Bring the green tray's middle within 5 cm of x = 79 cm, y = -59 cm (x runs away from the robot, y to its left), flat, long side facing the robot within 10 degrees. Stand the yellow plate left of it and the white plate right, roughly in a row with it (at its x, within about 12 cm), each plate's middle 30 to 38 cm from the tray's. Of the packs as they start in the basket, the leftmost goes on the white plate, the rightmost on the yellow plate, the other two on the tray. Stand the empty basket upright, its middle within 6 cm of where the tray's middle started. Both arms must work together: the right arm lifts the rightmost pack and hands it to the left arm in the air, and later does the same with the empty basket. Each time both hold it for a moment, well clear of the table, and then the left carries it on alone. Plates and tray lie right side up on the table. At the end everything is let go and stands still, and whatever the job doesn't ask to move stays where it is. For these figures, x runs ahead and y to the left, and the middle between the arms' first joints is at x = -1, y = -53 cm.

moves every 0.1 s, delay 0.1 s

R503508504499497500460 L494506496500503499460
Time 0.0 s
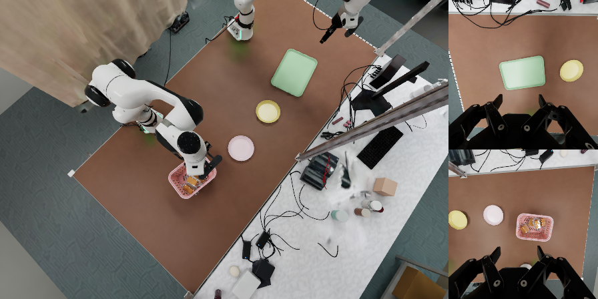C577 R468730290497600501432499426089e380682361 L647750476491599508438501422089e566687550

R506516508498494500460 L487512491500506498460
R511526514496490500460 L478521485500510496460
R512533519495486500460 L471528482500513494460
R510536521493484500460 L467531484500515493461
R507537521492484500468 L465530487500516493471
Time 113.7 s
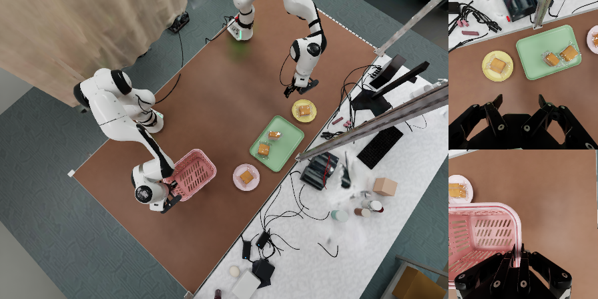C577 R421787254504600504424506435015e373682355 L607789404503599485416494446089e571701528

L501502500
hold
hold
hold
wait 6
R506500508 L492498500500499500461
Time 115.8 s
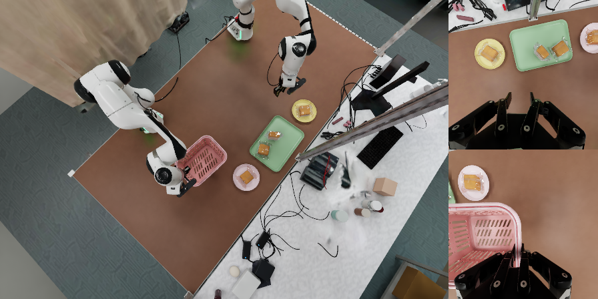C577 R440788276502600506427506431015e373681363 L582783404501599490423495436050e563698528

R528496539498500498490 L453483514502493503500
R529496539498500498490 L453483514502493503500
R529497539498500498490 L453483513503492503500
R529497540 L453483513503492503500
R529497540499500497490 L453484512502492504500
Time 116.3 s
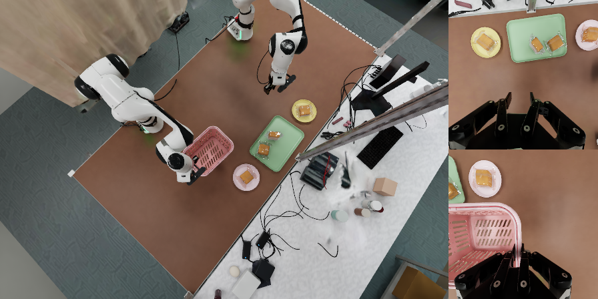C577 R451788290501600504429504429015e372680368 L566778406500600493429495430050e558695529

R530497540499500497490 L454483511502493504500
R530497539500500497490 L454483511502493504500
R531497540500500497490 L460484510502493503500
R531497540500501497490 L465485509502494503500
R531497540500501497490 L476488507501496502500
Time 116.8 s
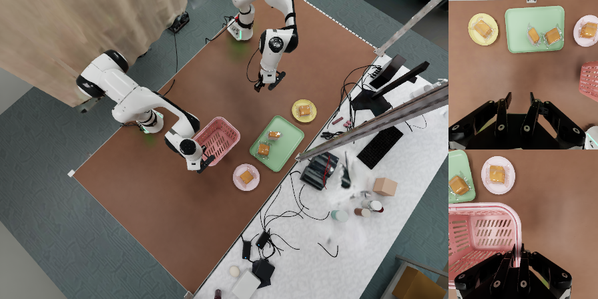C577 R462788305501600504431503427015e373680371 L551774408498600496434496425050e554694529

R531497539500501497490 L486491505500497502500
R531497539500501497490 L492493504500498502500
R532497539500500497490 L495494504500498503500
R533497539501500497490 L495494504
R534497539501500497490 L495494504
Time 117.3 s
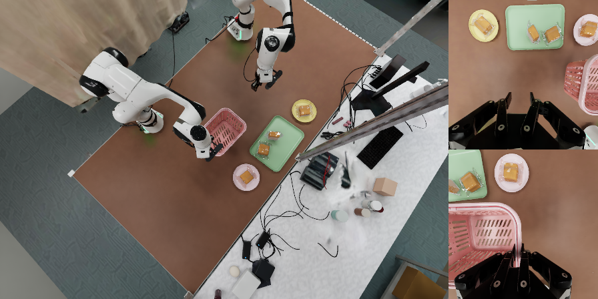C577 R472788319501600503433502426015e374680372 L548773408498600496435496424050e552693530

R536497538501501497490 L497494503
R537497537502501497490 L499495503
R539498537502501497490 L501497502
R540498537502500497490 L501500502
R540499537502500498490 L501502501
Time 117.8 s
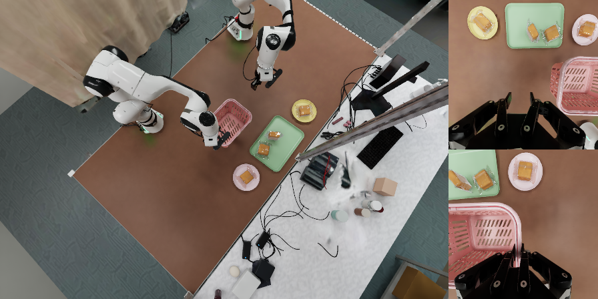C577 R482787334502600502435503424015e376680373 L547771409496600496437494423050e552693531

R540499537502500498490 L500502501
R540499536 L500502501
R538499534 L500502501
R531499523 L500502501
R528499519501500499490
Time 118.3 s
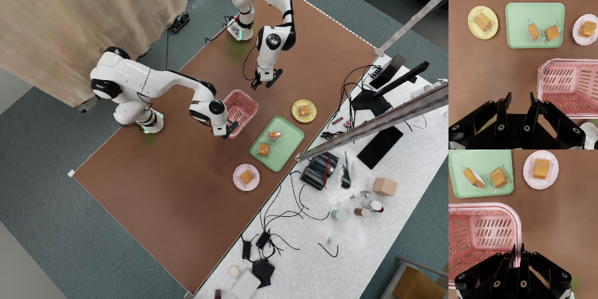C577 R492787347503600504435504424015e380681372 L547771409496600496437494423050e552692531

R525499515
R524499514
R522499514
R518498510
R515498508
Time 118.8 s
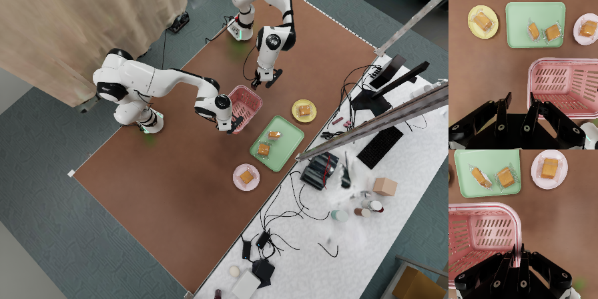C577 R499787354503600504436505423015e385682370 L547772409496600496437495423050e552692531

R514498507
R513498507
R513498508500500500490
R513498508
R513498507
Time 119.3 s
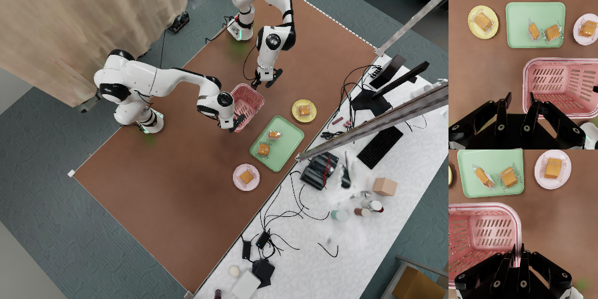C577 R501788357503600504436505423015e386682369 L547772409496600496437495423050e552692531

R511498505
R509497503
R507497501
R506497501
R505497501
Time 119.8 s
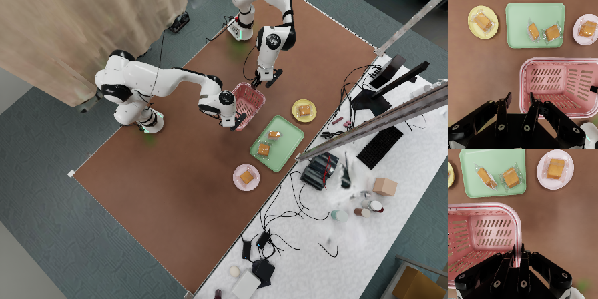C577 R503788358503600505436506423015e388683369 L547772409496600496437494423050e552692531

R505497501
R504498500
R502499500
hold
hold
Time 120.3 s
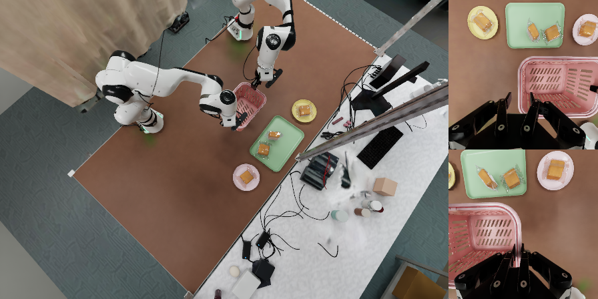C577 R504787358503600504436506423015e388683368 L547772409496600496436494423050e552692531

hold
hold
hold
L500507500
L501514501
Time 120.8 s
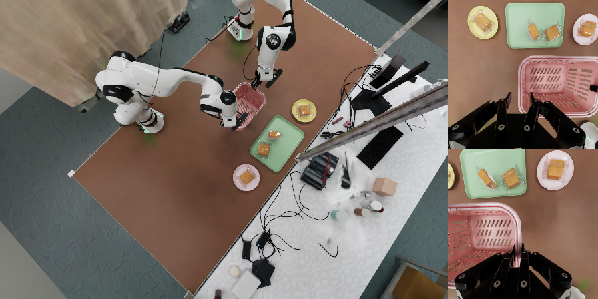C577 R504787358503600505436505424015e389683368 L547772409496600496436494423050e552692531

L501523501
L501527501
L501523500
L501521499
L501518497
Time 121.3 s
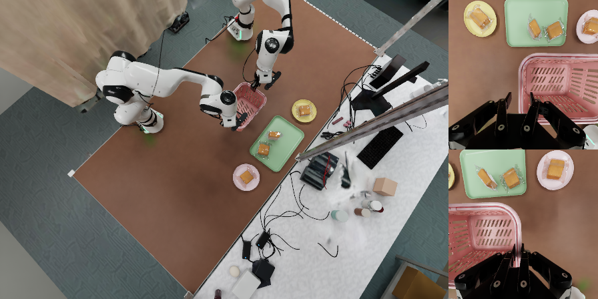C577 R504787358503600505436505424015e389683368 L547779410496600496436494423050e553692531

L501517496
L501515495
L500514495
L500514494
L500514494
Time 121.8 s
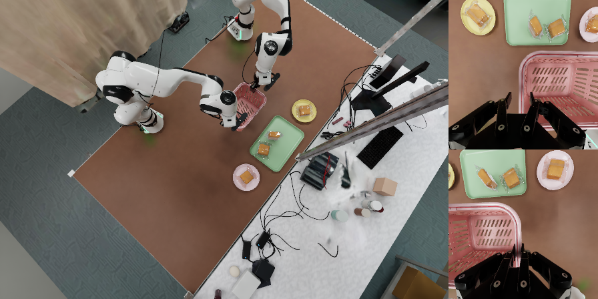C577 R504787358503600505436505424015e389683368 L547784411495600496436494423050e553693531

L501514493
L501512493
L501509493
L501507493500501498460
L501505493500501498460
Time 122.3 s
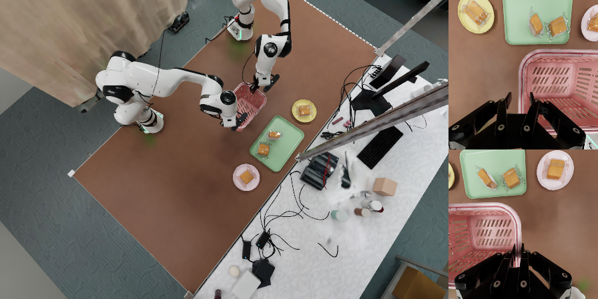C577 R504787358503600505436505424015e389683368 L547786411495600496436494423047e553693530

L501505494500501498460
L501504494500501498464
L501503494500501498474
L502501496501500498484
L502501497501500499484
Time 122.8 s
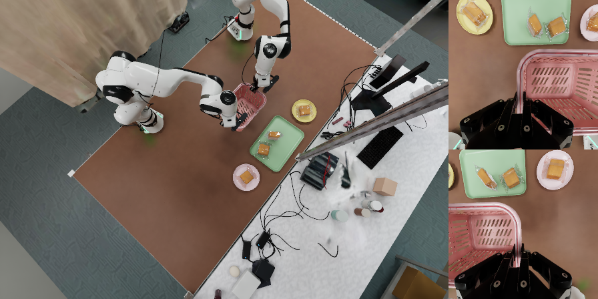C577 R504787358503600504436505424015e389683368 L547787409496600495435494424017e553694529

L501501499501499499484
R500499502
R501499503
R501499503 L500500502
R501499503 L500500502
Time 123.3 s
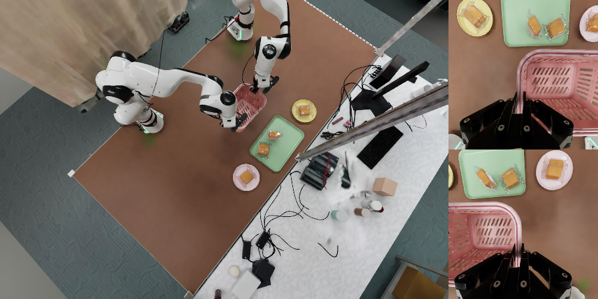C577 R504787357503600504436505424015e389683368 L547787409497600495435494424017e553694529

R501499502
R501499502
hold
hold
hold
